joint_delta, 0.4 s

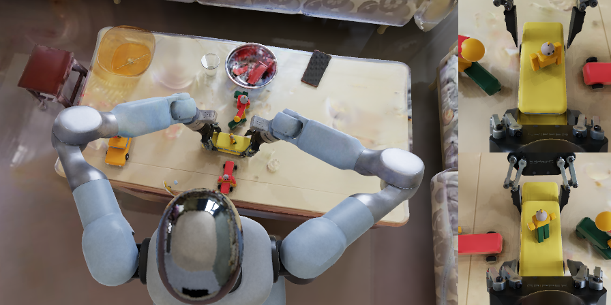R joints 15 35 -71 102 46 -37 -30, 434 -108 47, 10 43 -90, 97 -23 0, 78. L joints -31 -64 93 -83 -49 19 39, 457 -12 20, -8 -39 -92, -97 22 -1, 71. Camera -12 -42 1298, 31 -1 -95, -2 -100 0

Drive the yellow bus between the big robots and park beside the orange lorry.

R513488500511501496491501 L500505502501504495502496
